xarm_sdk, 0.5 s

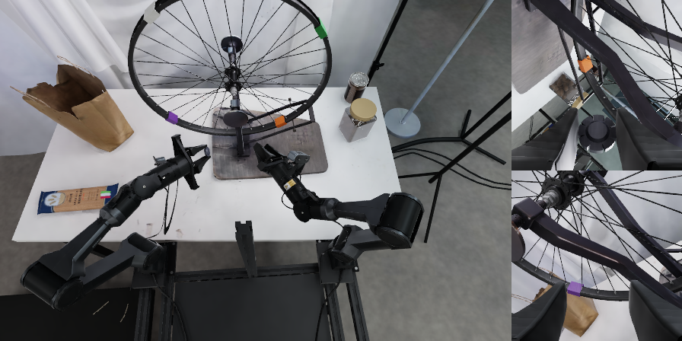R 264 -63 277, 85 52 3, 38 -56 -74, 45. L 250 115 285, 69 -60 -40, 62 21 76, 28. Camera -192 -48 1021, 46 1 -89, -2 -100 -2
right.set_servo_cartesian([263.6, -63.4, 277.0, -87.3, -42.3, -60.1])
right.set_gripper_position(386)
left.set_servo_cartesian([250.0, 114.8, 285.2, 117.7, 31.0, 64.3])
left.set_gripper_position(237)

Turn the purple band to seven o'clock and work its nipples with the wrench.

right.set_servo_cartesian([296.9, -123.1, 275.7, -87.3, -48.9, -69.1])
right.set_gripper_position(388)
left.set_servo_cartesian([262.6, 121.8, 272.9, 114.4, 19.1, 62.4])
left.set_gripper_position(0)
